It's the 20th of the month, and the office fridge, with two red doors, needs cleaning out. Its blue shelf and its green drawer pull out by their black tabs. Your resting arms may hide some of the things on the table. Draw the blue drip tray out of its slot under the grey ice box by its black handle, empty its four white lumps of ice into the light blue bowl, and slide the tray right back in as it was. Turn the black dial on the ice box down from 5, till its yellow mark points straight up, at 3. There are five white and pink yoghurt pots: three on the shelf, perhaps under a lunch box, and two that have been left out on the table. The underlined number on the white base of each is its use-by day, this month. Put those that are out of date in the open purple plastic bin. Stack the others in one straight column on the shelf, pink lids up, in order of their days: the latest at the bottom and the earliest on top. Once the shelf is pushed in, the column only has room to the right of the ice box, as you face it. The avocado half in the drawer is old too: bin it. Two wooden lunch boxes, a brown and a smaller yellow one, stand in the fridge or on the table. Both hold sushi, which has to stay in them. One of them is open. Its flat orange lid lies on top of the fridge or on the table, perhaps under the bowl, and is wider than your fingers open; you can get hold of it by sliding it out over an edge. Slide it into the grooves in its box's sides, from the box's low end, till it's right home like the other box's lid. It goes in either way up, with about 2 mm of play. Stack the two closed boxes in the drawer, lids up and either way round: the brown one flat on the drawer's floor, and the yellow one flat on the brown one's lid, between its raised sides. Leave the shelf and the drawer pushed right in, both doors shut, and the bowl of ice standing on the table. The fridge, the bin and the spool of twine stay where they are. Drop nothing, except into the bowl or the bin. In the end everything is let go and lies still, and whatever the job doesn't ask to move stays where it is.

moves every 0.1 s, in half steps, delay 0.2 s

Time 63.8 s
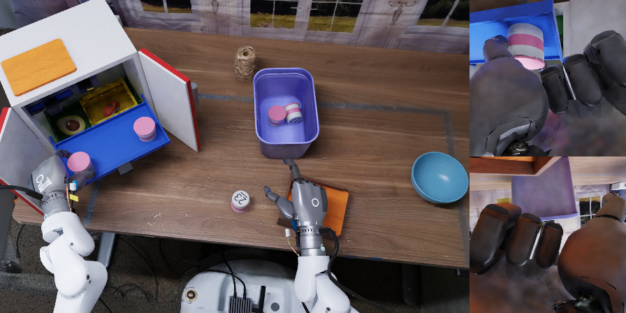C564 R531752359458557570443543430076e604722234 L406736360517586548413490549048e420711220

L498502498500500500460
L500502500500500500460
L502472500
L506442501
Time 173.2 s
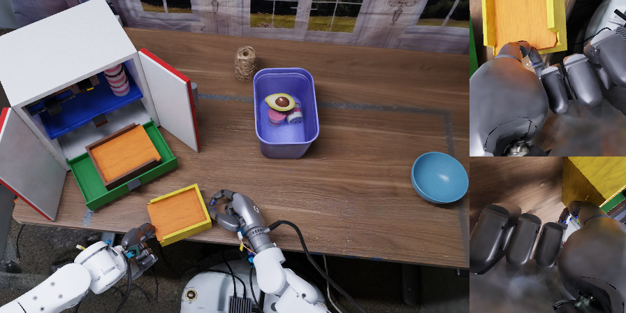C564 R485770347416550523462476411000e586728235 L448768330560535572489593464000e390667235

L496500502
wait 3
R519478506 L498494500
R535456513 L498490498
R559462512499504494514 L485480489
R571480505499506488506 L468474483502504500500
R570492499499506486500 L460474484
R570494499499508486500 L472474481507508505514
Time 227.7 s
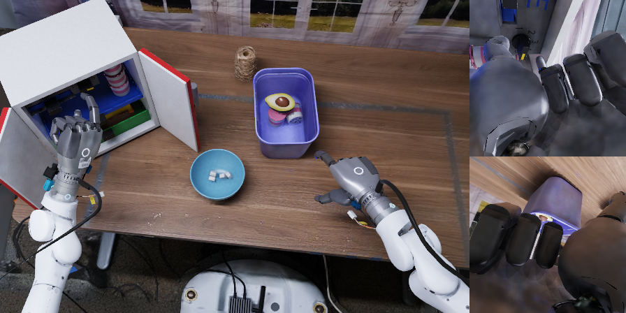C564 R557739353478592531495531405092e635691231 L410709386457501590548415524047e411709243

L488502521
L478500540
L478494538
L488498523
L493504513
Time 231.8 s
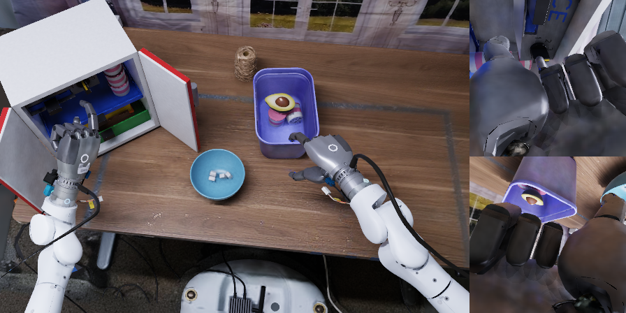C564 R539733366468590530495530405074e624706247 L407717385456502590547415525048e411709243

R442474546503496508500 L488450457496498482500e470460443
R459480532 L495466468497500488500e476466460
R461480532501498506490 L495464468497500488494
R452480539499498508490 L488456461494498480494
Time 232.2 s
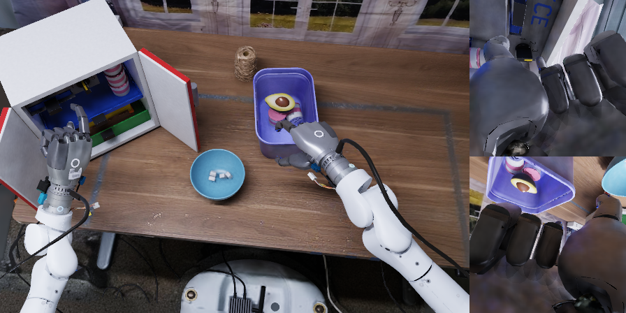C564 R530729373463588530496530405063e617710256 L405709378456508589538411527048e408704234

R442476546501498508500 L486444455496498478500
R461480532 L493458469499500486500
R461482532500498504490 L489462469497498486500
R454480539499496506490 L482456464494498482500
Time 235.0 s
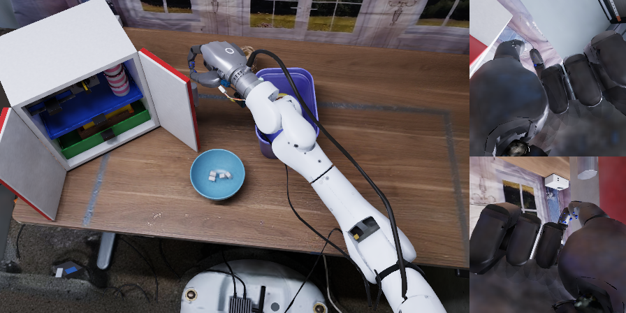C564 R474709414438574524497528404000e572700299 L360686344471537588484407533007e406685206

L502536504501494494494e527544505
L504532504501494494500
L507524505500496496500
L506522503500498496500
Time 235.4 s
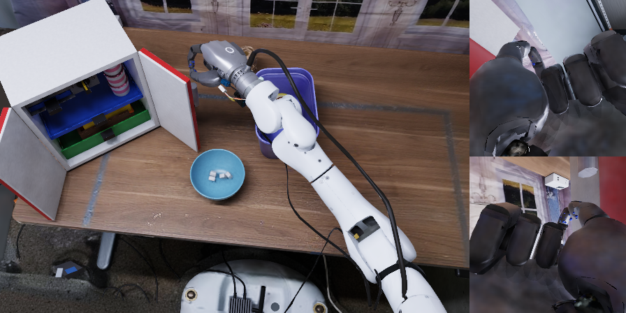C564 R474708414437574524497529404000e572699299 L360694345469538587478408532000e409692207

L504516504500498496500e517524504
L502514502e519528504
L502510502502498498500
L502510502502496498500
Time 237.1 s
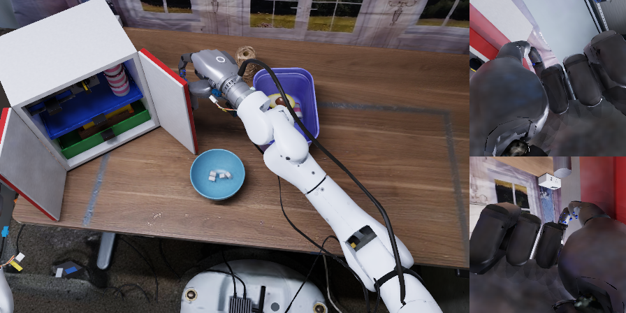C564 R468707404437574523498529404000e572704295 L376700343470539587475409532000e420699202

R455506446500492500500 L577500508500512500500
R462506460500494500500 L561498510500510500500
R456506462498492500500 L558500518500512498500
R452504464498492500500 L563500528500512500500
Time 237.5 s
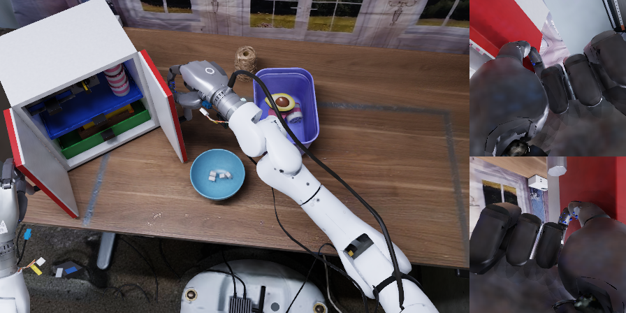C564 R461708396436574520503529404000e571706293 L390700344477538590478408534000e423700200

R454504466498492500500 L565500530498512500500
R457504472500492500500 L560500538500514498500
R457504476500490498500 L559498546500514500500
R460504478500490498500 L555498547500512500500
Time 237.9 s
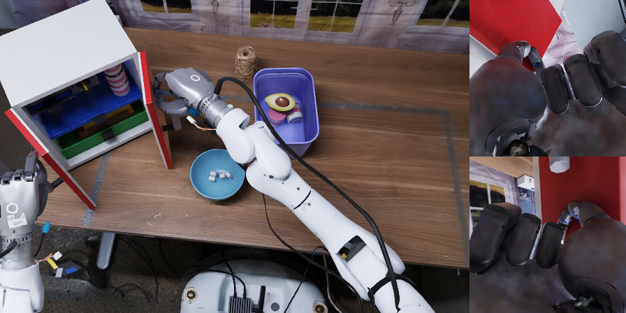C564 R454708391435574518507529404000e568706293 L400700349484539591480409536000e422702203

R458502480498490500500 L547498552500512500500
R452502483498490500500 L542498560500514500500
R458502484500492500500 L533498551500512500500
R457500488500492500500 L525498554500512500500
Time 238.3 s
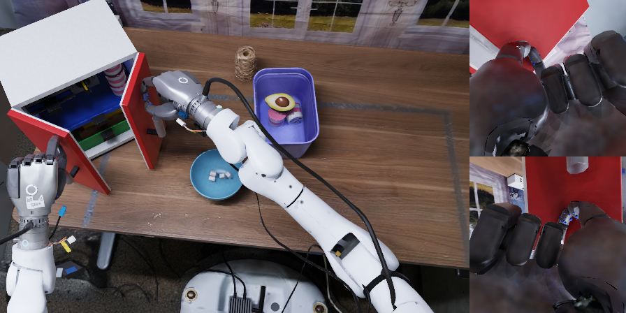C564 R446708389434574514512528405000e564704294 L409700360492539592483409538000e418704211

R457500494500492500500 L520500560500512500500
R463498494500492500500 L517500551500510500500
R468498497500494500500 L510500541500508498500
R472498503 L504500538500508500500
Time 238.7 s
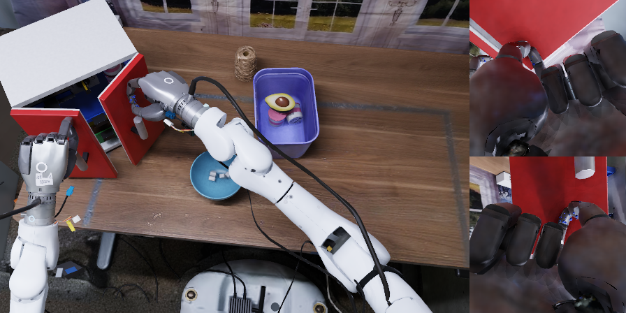C564 R439708387434574510517528406000e560701296 L413700370498539592486409538000e414706221

R474498501500496500500e490474517 L504500536500506500500
R478498498e494476517 L503500528500506500500
R488498501 L502500516
R490500501502498498500 L499498514
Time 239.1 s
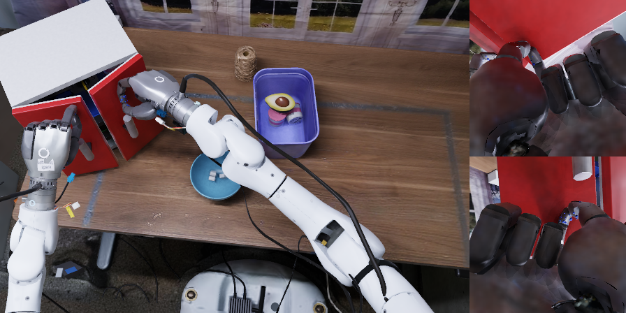C564 R434708388433574509519528406000e557697298 L414700377503539592488409539000e412707228

R488500501 L499498514
R488498501500496500500 L500498516500504500500
R488498501 L498498516
R488498503 L498498516
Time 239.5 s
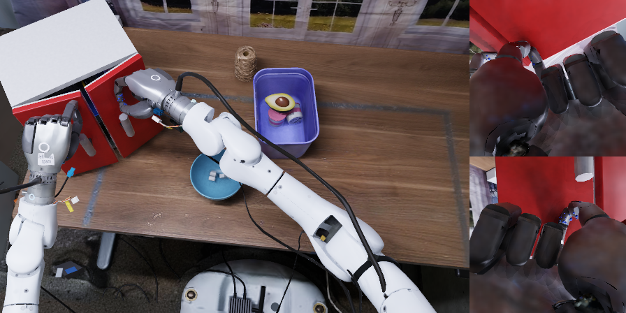C564 R433708388433574508520528406000e556695299 L414700380504539592489409539000e411707232

R488498501 L499498514500502498500
R492498499e501488510 L499498508
R496498496e505490508
hold
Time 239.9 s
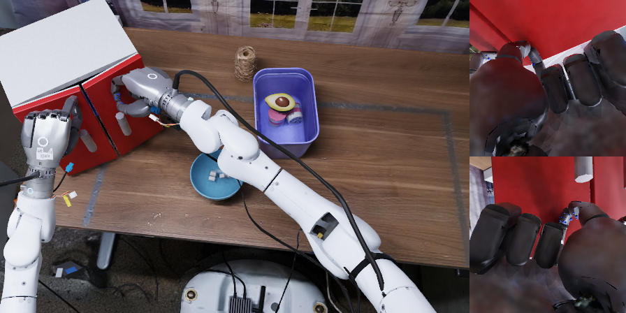C564 R430708388433574507521528406000e555693300 L413700382505539592489409539000e410707234

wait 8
R498500502 L500500502
R496500504 L498500504
R497500506 L497500506
R497500506 L495500507
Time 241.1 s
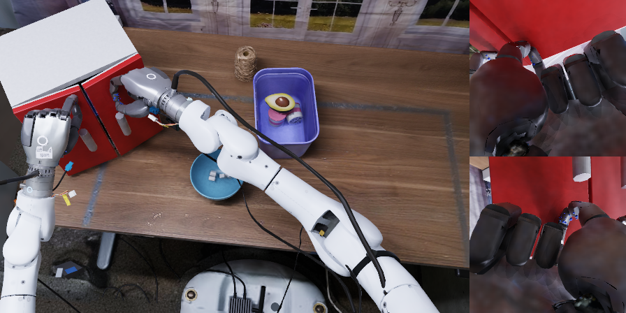C564 R431708389433574508521528406000e555692301 L413700382506539592489409539000e409707235

R497500506 L495500507
R497500506e499484510 L495502507
R497500508e499482512 L495502507
R497500508 L493500507
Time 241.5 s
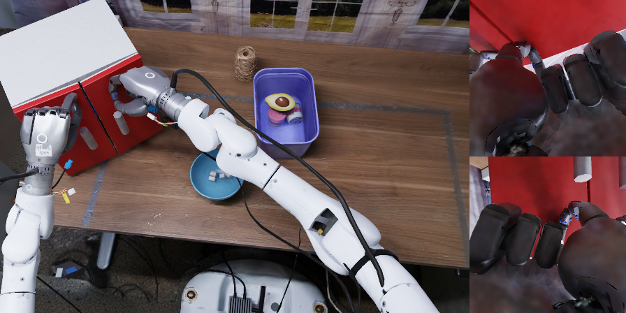C564 R430708390433574507521528406000e554691302 L413700384506539592489409539000e409706236

R497500508 L493500507
R500500500 L500500500
R500500500 L500500500
hold
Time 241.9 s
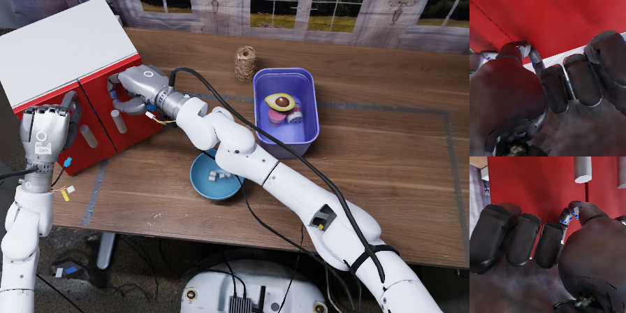C564 R429708391433574507521528406000e554689303 L412700385506539592489409539000e409706238

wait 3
L496502502
L496502504
L497502506
L495502507
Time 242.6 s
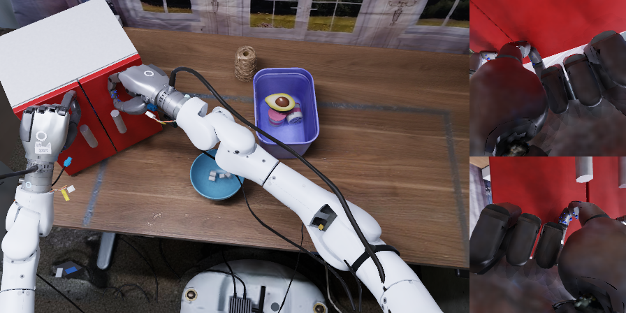C564 R429708391433574508521528406000e554689303 L412700385506539592489409539000e409707238

L500500500
hold
L500500498
hold
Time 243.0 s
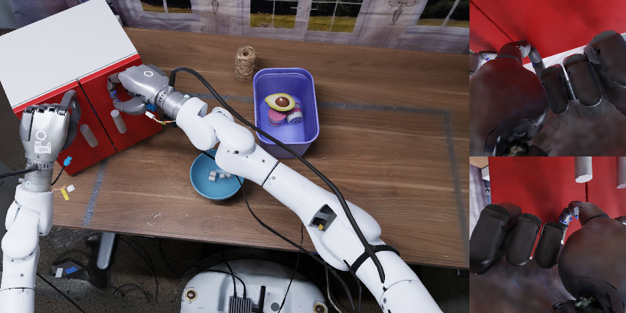C564 R429708391433574508521528406000e554689303 L412700385506539592489409539000e409707238

hold
hold
R518500476500500500514 L516500474502500500514
R536498452500500500507 L531498449502500500508
R526502461 L524502461
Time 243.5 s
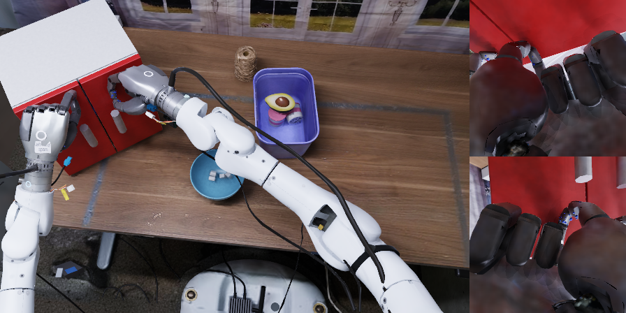C564 R430708389433574508521529406003e556691302 L413699384505538592489409539003e409707236

R535498472498498502540 L521496466500502500540
R556494476500498500540 L524492459500500500540
R565494482500502500520 L528494455500500500519
R539494488500502500506 L517496472
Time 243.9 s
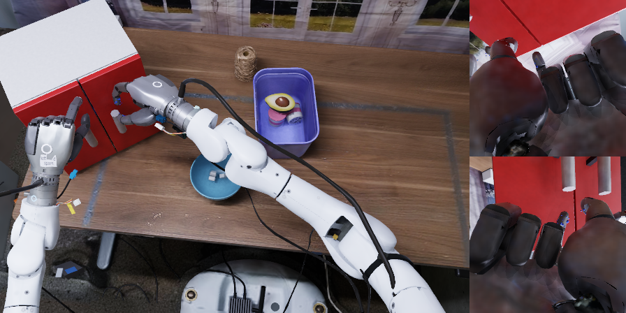C564 R438708382433574507522528407040e565697300 L418699375506538592488409539042e411707228

R529492487500500500540 L512496479500500502540
R531492491500500500540 L512496479500500502540
R536494494500500500527 L514496479498500500526
R529496493500500500512 L510496483500500500511
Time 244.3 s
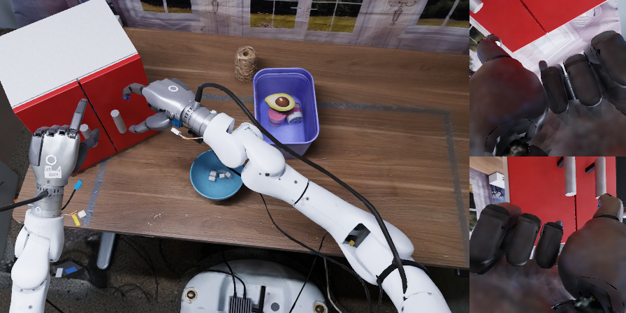C564 R445706380433574507521529407081e573700298 L421698370506538592489408538082e413706222

R523496494498500502505 L509496485500502500505
R518496494 L507498487
R518498498 L507498489
R518496496 L509498489
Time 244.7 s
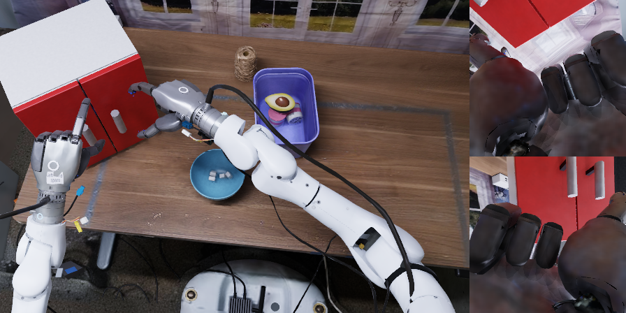C564 R450706378433574507521528406091e577702297 L423697367506539592489409539092e414705219

R518496496 L507498489
R514496497 L505498491
R510498499 L504500496
R506500501
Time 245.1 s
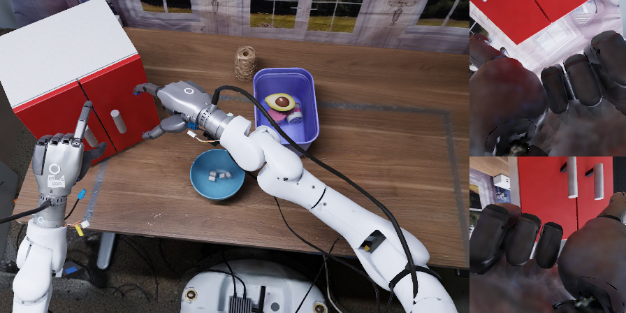C564 R452706377433574507522528407091e579702296 L424697365507539592489409539092e414705217

R504500502
hold
hold
hold
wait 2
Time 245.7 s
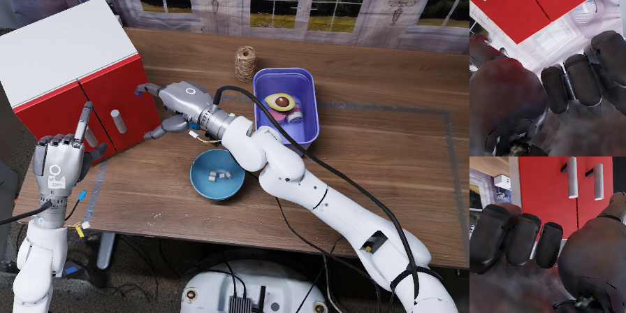C564 R453706377433574507521528406091e580702296 L424697365506539592489409539092e414705216

hold
hold
hold
hold
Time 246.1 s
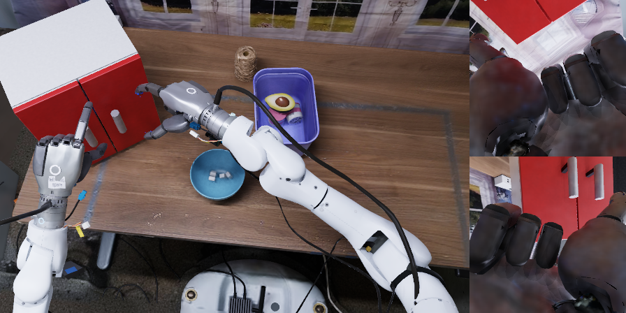C564 R453706377433574507521528406091e580702296 L424697365506539592489409539092e414705216

hold
hold
hold
hold
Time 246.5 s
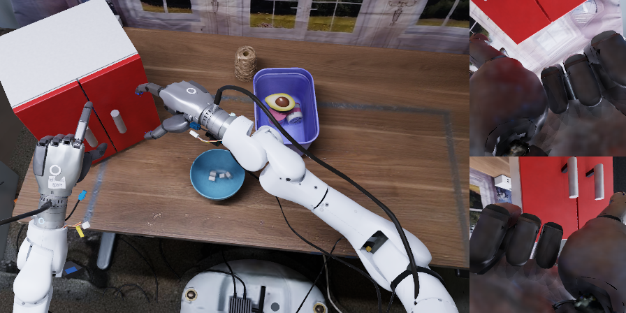C564 R453706378433574507521528406091e580702296 L424697365506539592489409539092e414705216

hold
hold
hold
hold
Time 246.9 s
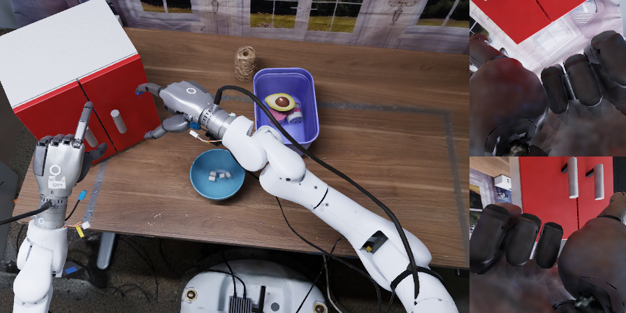C564 R453706378433574507521528406091e580702296 L424697365506539592489409539092e414705216

done
